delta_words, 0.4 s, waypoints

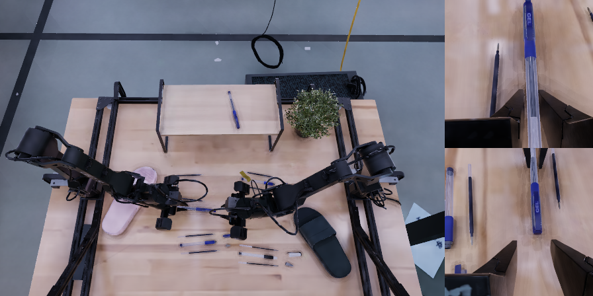R 13 1003 220, -70 71 7, 9 -1 100, 25. L -120 1030 241, 68 73 -6, -10 0 -100, 9. Camera 1051, 1 91 41, 100 -1 0

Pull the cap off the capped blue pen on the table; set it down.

R left 2 away 4 tipaway 0 open 1 L up 10 tipaway 0 close 9
